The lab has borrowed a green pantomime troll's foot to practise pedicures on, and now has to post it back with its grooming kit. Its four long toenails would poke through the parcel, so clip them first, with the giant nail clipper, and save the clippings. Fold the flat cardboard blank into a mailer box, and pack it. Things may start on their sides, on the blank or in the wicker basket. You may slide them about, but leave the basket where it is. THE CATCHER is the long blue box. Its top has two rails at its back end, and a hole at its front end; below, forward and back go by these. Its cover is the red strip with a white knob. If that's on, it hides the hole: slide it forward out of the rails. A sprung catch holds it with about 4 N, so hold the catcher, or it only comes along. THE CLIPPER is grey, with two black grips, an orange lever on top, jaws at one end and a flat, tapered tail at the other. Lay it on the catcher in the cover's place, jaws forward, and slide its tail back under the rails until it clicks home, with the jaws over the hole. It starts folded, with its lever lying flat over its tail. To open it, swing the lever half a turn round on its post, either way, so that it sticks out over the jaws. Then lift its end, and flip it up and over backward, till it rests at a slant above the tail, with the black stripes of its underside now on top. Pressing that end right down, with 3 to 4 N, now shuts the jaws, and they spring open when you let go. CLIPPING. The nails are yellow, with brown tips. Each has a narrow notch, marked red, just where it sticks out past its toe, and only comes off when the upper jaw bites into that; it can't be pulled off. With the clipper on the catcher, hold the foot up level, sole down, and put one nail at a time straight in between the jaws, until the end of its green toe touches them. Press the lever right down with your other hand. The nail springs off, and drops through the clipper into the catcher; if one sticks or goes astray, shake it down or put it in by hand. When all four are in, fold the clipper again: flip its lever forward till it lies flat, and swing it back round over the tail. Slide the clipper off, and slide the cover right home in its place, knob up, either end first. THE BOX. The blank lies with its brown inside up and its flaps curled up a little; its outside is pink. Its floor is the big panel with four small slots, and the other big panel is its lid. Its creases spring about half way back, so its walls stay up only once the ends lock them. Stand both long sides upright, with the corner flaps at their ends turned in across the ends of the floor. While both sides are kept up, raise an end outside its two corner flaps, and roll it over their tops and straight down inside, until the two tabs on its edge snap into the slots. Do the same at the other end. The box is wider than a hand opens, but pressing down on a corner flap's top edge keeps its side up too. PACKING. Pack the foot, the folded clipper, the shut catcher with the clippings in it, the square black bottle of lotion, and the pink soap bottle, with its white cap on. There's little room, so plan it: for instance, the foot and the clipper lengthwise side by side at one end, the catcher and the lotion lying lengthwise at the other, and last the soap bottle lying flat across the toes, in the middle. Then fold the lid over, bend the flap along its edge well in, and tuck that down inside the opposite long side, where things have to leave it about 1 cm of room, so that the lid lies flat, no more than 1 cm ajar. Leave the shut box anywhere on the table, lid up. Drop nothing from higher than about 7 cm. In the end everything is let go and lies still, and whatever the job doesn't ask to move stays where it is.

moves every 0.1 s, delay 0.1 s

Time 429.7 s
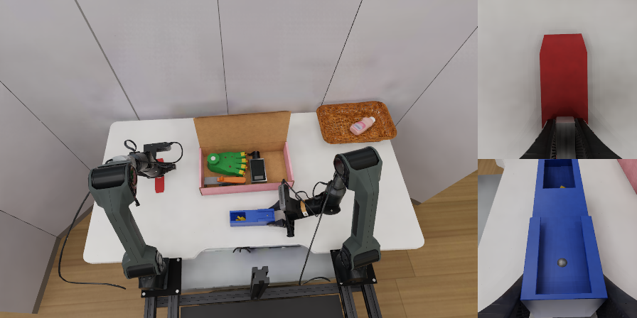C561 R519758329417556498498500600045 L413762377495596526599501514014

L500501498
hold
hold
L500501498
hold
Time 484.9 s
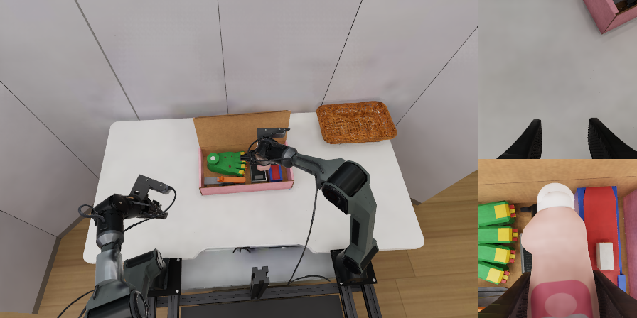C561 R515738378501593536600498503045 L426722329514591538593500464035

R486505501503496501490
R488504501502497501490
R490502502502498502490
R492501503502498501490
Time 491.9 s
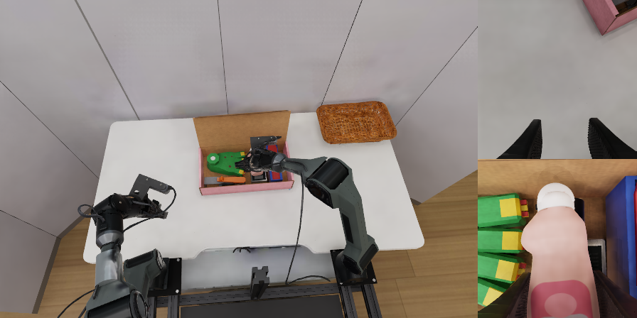C561 R510753381497592539600500507050 L426720330514591539593501463035

L507462506506503502500
R498499500 L507464504505503502500
R498493499 L507463504505503502500
R499487498 L508462506506503502500
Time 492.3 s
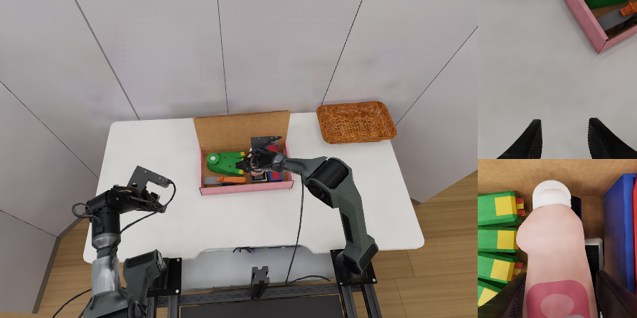C561 R511753380498592538600499508052 L428708333514588545592506460035

R499481497 L508460507506503502500
R498482499 L505473504504502502500
R500468497 L511474509504504504500
R501455495501500503500 L518471516505507506500
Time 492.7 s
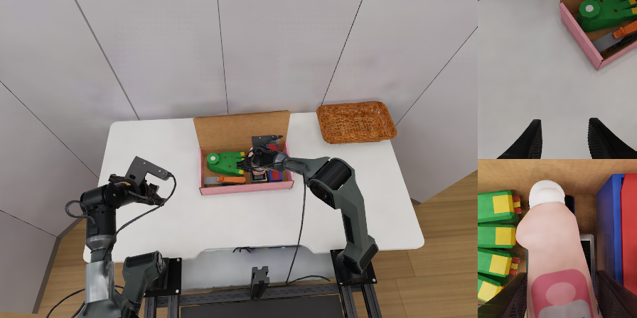C561 R512750380499593537600498507052 L430696335514585551590511457035

R505451499501499505500 L524475524506510508507
R509456502500498506500 L526485529504511510507
R510466505499498506500 L523493529503510509500
R521475503498498507492 L524496531504510510505
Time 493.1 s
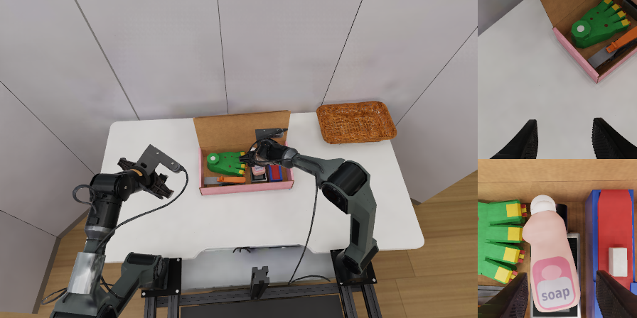C561 R514738379495593537600502508052 L438688342513584553582521446042

R529481501498498508492 L527498533504511510505
R532484499499497508500 L528499533504511510500
R533488499500497509492 L527499533504511510505
R533490498500497510492 L528500533504511510505
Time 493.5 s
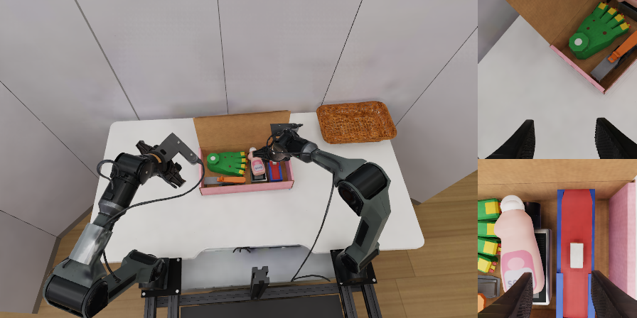C561 R526733378490594531599508509043 L447689352511584552571531436047

R535491498500497511500 L528498533505512510500
R522491500501497509500 L520499524504509507500
R522491502502497508492 L521499524504510508505
R527491504502497509492 L526499528504511510505
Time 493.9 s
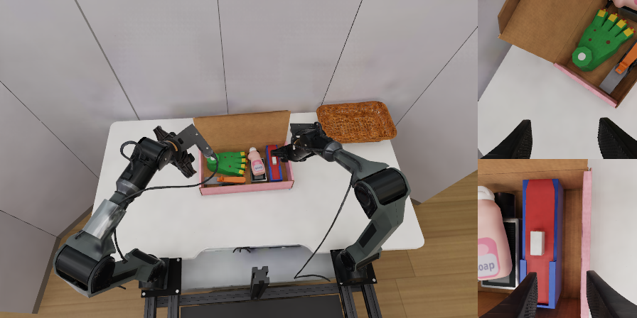C561 R538733377481594527598517511035 L454689361509584553560538429052

R531492504502497509500 L529499531504512511500
R527492512501497511491 L530500532504513511506
R521492518499496511491 L530500532504514511506
R516493520498496511495 L529500530503514511500
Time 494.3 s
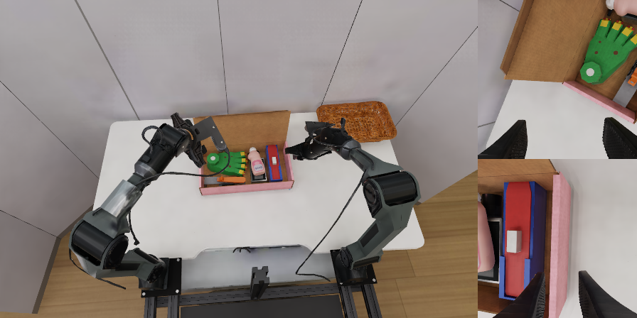C561 R548732379471592525596527512023 L463689371507584554545546424059

R508494530498496512490 L529502530503514512500
R502495539498496512490 L529504530503514512500
R498494542498496512495 L528505529503513512500
R496494540497496511495 L524509524503511511524
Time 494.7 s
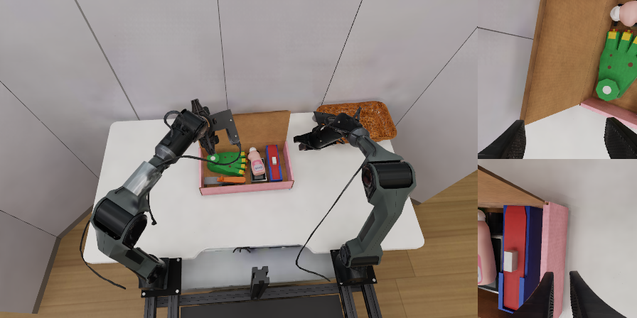C561 R552732389459589520591539514012 L473689382506583556527552419061

R495494534497496510495 L519512519502509509524
R495494529498497509500 L515512515502507507511
R496494524499498508500 L512510513502506505500
R496494519500498506500 L510506510502505504500
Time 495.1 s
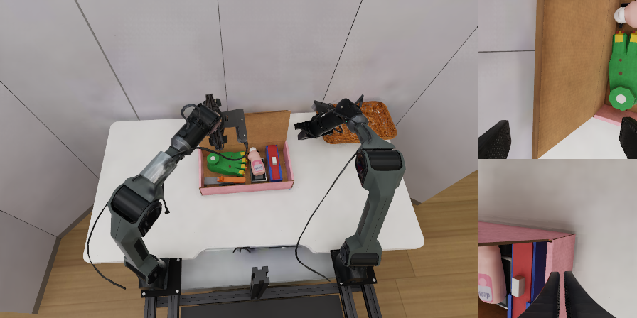C561 R551733400450586514587548515004 L478693388504583556514555417084

R496494515500498505496 L509505509503505503515
R496494513501498504500 L509505508503504502515
R497493512501499504500 L508506507503504502507
R497493512501499503500 L508507507503503502500
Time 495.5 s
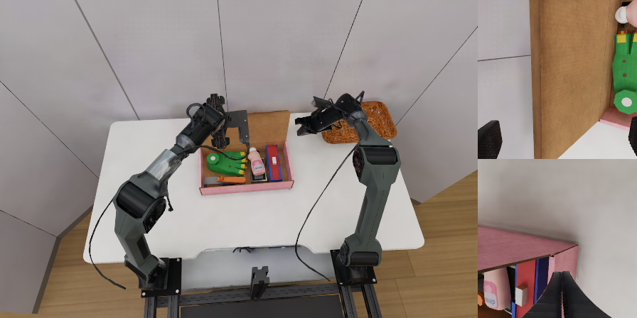C561 R551733404446584512584552515000 L480695390504583556509555417098

R497493512501499503500 L507507507503503502500
R497493511500500503500 L507508506502503502500
R497494509500500503500 L506507504501502501500
R497494506 L505506503
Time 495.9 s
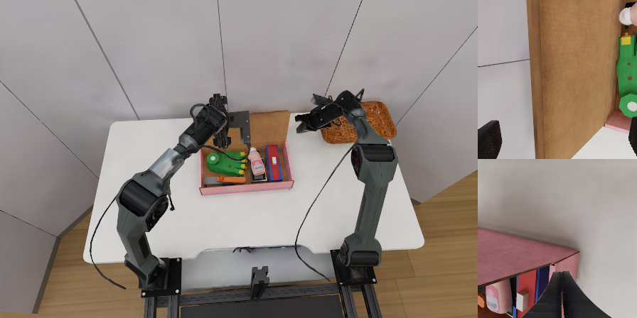C561 R551733407445583510583554516000 L482697392504582557507557418098

R497494504 L504503502
R497493504 L504502502
R498493504 L503501502
R498493504 L503501502
R498493504 L503501502
R497493504 L503501502
R497493504 L503501501
R497493504 L503501501
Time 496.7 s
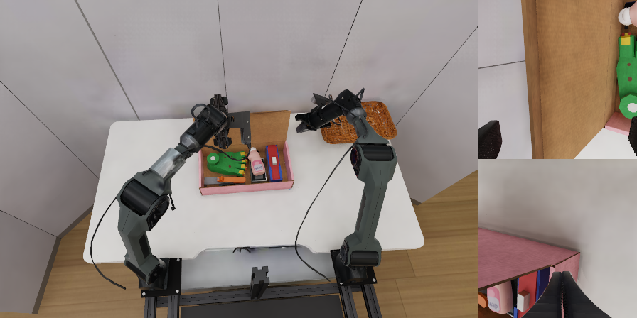C561 R551733407444582510583554516000 L482698392504582557506557418098

R497493504 L502501501
R497493504
R498495503
R498497502
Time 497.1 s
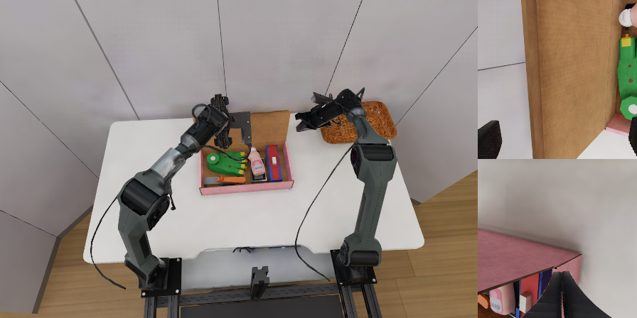C561 R550732408443582511582555516000 L482698392505582557506557418098

hold
hold
hold
hold
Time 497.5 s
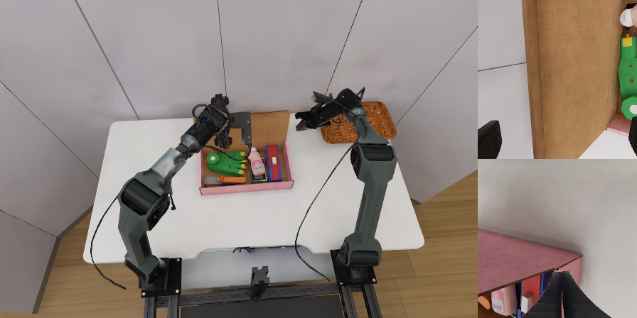C561 R550731408443582511582555516000 L483698393505582558506557418098

hold
L501507504
R500500500 L502513509
L503523512
L502530513
L503526495
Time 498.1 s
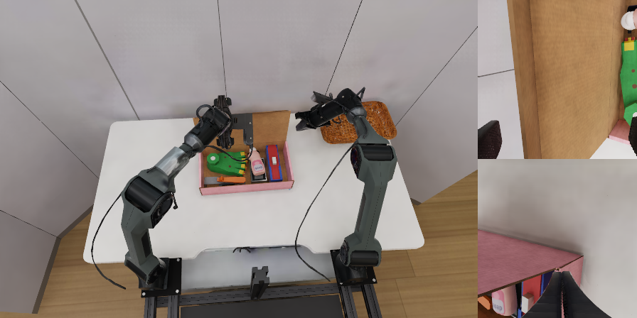C561 R550731408443581511582555516000 L484703395505582558504557418098

L503520478
L502510479
L505503474
L506505467500500499500
